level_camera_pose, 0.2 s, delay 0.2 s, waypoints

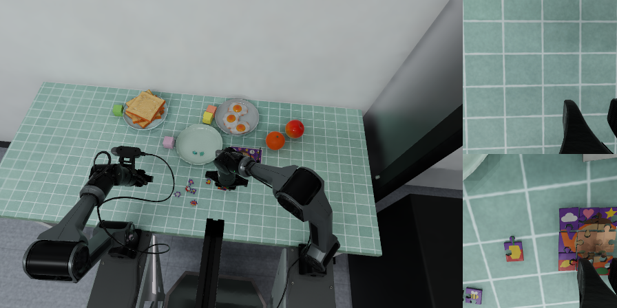R 0 955 370, -1 100 1, 98 1 -22, 19. L -304 896 376, 3 94 34, 99 0 -10, 29. Camera 979, 2 89 46, 100 -2 0
R500739343499600501598501478019 L424724344503594534599500490029

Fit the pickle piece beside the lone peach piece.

R501741341500600500598500479018 L424724344504594534599500488030
